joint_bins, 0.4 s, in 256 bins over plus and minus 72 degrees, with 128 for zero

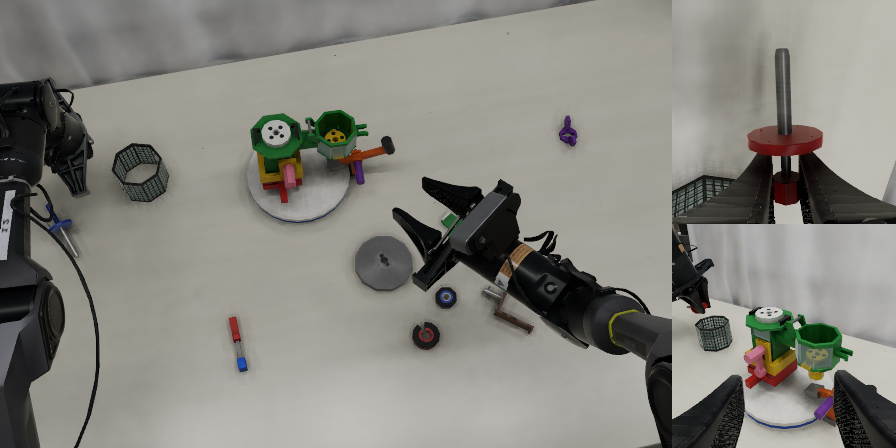R joints 2 98 -30 -42 -58 19, 375 -140 185, 75 64 -16, 65 -76 0, 47. L joints 0 148 -135 1 65 -102, 579 301 65, 31 0 -95, 93 22 31, 14. Camera -6 9 986, 42 -5 -91, -13 -99 0

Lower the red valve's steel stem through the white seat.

128 128 128 128 128 128 121 118 126 129 147 129 164 0
